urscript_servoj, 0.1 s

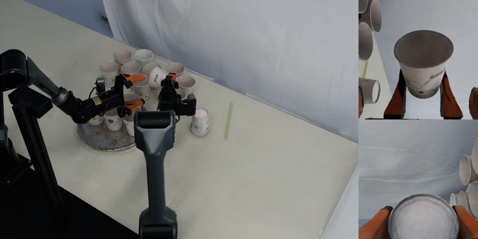R joints 24 112 -51 9 -55 86, 458 -45 190, 91 41 -4, -4 0 -100, 55. L joints -43 106 -40 -18 -59 -80, 378 30 187, 89 -45 -6, 5 -2 100, 96. Camera -496 -666 1215, 59 36 -72, 53 -85 0
servoj([0.4213, 1.9560, -0.8868, 0.1615, -0.9684, 1.5030]) # right
rq_move(115) # right
servoj([-0.7592, 1.8587, -0.6904, -0.3196, -1.0288, -1.3984]) # left
rq_move(10) # left

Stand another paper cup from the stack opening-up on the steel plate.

servoj([0.4265, 1.9577, -0.8715, 0.1633, -0.9854, 1.5069]) # right
rq_move(131) # right
servoj([-0.7595, 1.8589, -0.7061, -0.3146, -1.0333, -1.4078]) # left
rq_move(9) # left
